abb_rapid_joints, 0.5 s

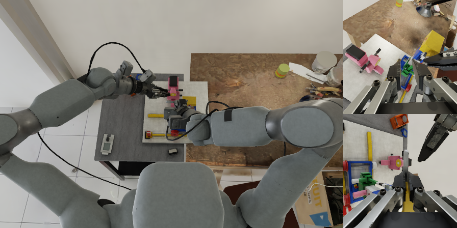R joints -94 -76 66 130 96 -23 23, 467 2 274, 69 24 -69, 71 -1 71, 8. L joints -61 -41 103 -101 -109 25 27, 506 39 282, 18 -73 -66, -81 -49 32, 19. Camera -7 4 1229, 40 2 -91, 1 -100 -1
T_ROB_R: MoveAbsJ [-94.4,-75.7,66.5,129.8,96.0,-23.4,23.4], vmax, fine, tool0;
T_ROB_R: g_MoveTo 7.8;
T_ROB_L: MoveAbsJ [-61.5,-40.9,103.4,-100.8,-108.9,24.9,26.5], vmax, fine, tool0;
T_ROB_L: g_MoveTo 19.5;

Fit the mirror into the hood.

T_ROB_R: MoveAbsJ [-94.1,-75.6,66.6,130.4,96.2,-23.4,24.4], vmax, fine, tool0;
T_ROB_R: g_MoveTo 66.1;
T_ROB_L: g_MoveTo 20.0;
